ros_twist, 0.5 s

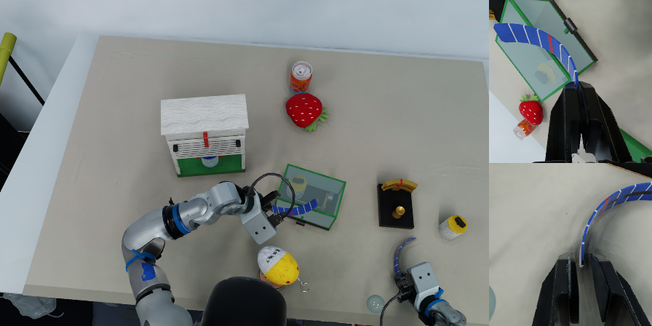R 192 -355 18, 65 30 -70, 43 -90 1, 18. L 299 -23 158, 26 -51 -82, -40 72 -57, 2. Camera -34 12 1058, 44 3 -90, 7 -100 1

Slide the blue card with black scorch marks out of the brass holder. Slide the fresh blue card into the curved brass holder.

right_twist: {linear: {x: -0.001, y: 0.000, z: -0.002}, angular: {x: 0.00, y: 0.01, z: -0.01}}
right_gripper: {position: 0.020}
left_twist: {linear: {x: 0.000, y: 0.000, z: 0.001}, angular: {x: 0.00, y: 0.00, z: 0.01}}
left_gripper: {position: 0.000}
